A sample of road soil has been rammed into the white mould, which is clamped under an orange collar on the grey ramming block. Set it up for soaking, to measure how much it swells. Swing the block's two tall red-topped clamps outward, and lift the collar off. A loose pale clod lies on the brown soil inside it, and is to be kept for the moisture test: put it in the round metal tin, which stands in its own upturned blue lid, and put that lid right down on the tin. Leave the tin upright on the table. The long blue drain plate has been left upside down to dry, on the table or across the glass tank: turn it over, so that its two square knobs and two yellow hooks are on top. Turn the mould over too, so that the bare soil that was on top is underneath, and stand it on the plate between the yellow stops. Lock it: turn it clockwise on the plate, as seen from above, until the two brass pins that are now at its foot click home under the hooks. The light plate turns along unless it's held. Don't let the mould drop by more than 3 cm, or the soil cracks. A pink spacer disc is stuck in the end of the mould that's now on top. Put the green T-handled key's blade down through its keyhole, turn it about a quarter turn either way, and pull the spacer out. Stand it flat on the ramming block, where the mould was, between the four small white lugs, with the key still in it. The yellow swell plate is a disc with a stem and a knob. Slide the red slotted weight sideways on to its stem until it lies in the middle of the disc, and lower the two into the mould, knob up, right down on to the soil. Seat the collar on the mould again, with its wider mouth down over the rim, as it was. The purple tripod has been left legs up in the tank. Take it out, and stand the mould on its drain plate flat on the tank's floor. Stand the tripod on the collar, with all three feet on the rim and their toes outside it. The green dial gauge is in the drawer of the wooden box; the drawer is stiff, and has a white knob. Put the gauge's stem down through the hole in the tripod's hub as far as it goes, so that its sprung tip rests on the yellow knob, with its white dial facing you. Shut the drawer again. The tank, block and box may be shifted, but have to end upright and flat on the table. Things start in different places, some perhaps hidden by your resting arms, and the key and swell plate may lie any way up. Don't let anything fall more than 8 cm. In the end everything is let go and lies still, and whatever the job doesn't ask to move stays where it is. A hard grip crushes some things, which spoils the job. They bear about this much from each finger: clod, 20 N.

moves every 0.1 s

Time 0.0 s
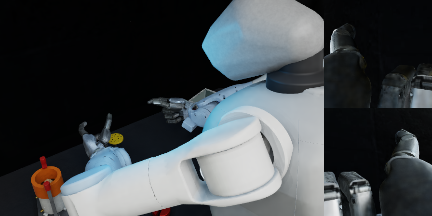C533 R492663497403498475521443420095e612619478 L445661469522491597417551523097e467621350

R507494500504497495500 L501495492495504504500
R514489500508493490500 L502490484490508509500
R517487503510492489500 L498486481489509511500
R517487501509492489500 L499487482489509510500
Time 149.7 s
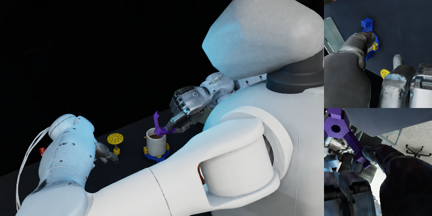C533 R508642432438571468565570529008e622605482 L463663420564577508431552550043e464601318

L567514508502502462500e501521510
L566506508503500459500e503523509
L562498509504497458500e505525508
L555491511504495457500e507526507
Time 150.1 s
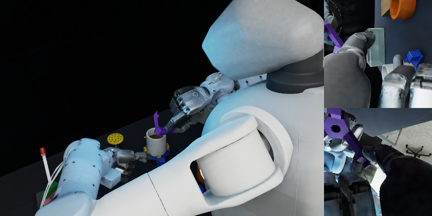C533 R508642432438571468565570529008e622605482 L488664424594532512466578553043e465609321

L544487512504493456500e509528507
L532484512505490457500e511528505
L519485512504487459500e513527502
L507488511503485461500e514526501
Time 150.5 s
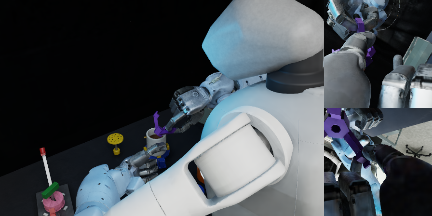C533 R508642432438571468565570529008e622605482 L502657430588462529515579559043e470622323

L498493509502485464500e515524500
L491498508502484467500e515522500
L487502505501484471500e514519499
L486506502500486476500e513516498
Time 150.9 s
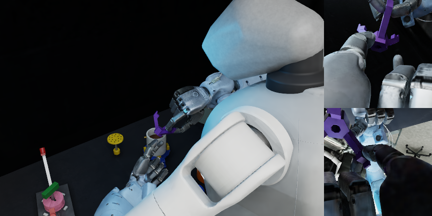C533 R508642432438571468565570529008e622605482 L497656433552427544535566567043e476630323

L486508501500488481500e511513498
L489508500500491486500e509510499
L494505499500495492500e505505499
L498502500500498497500e502502499
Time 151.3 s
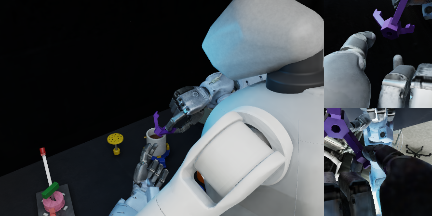C533 R508642432438571468565570529008e622605482 L493658433534420549538559571043e479634322

hold
hold
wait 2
L502494504
L505489508
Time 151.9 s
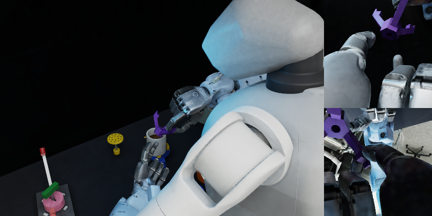C533 R508642432438571468565570529008e622605482 L494657434533420549538559571043e479634323

L506487510
L506487510
L506487510
L506487509
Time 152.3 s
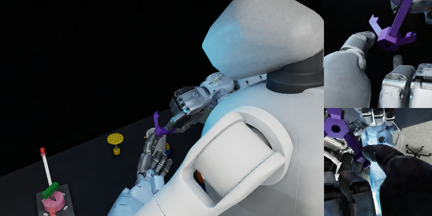C533 R508642432438571468565570529008e622605482 L497652438534420549538559571043e478633323

L503492505501500500465
L500498502501500500465
L500500500500500500488
L500500500500500501489
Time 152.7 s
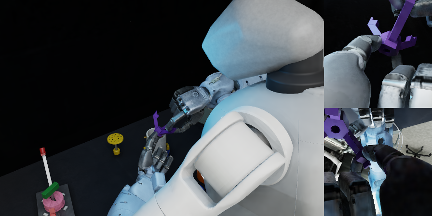C533 R508642432438571468565570529008e622605482 L497650439533419549538559572025e478633324

L500500500500500501489
hold
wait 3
R500500500500500500525
R500500500500500500525
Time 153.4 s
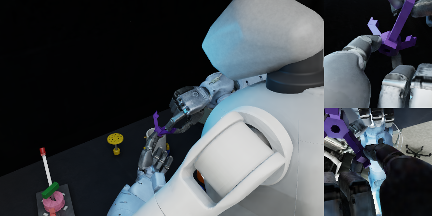C533 R508642432438571468565570529018e622605482 L497651439534420549537559571025e478633324

R500500500500500500516
hold
hold
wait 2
R506485503 L500491500
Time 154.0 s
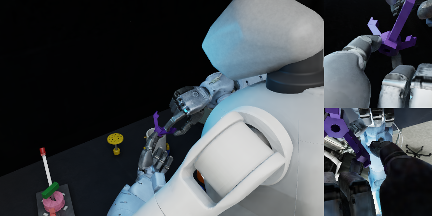C533 R508641432438571468565570529026e623604482 L497650439534420549537559571025e478633323

R511469506 L500482500
R513464508 L499479500
R514464507 L499479500
R514464507 L500479500
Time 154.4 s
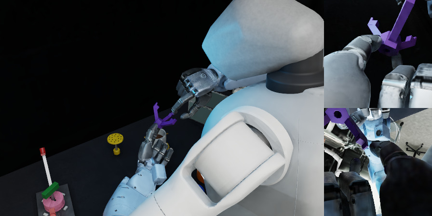C533 R513626435438571468565570529026e630598481 L497641439534420549537559571025e476630321

R513465508 L500479500
R508480505 L499488500
R502495502 L499497500
hold
